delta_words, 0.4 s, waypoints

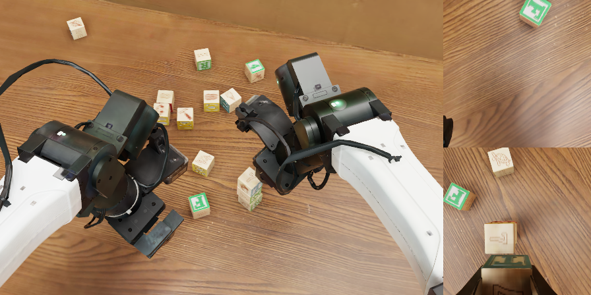R 74 683 358, -30 92 24, 68 3 73, 29. L -114 683 284, 15 97 17, 75 0 -67, 97. Camera 819, 0 87 50, 100 0 0

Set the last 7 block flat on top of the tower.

R left 5 up 13 near 7 tipaway 2 close 11 L left 3 up 1 near 3 tipaway 1 tipright 1 open 1
